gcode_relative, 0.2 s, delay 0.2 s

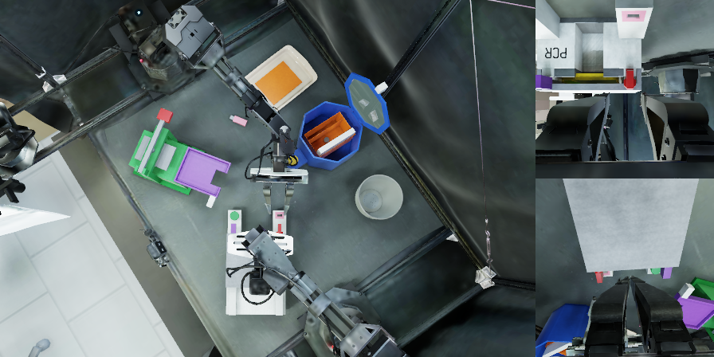R -59 -148 177, 0 2 -100, -81 58 1, 0. L 24 -106 129, -50 -73 -46, 82 -57 0, 31. Camera -63 -163 1283, 10 12 -99, 83 -56 1

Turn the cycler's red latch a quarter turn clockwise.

T1 G91 G1 X-0.3 Y0.2 Z-0.2
T2 G91 G1 X0.0 Y-4.2 Z-4.2 A0.0 B0.0 C0.0 S32.3
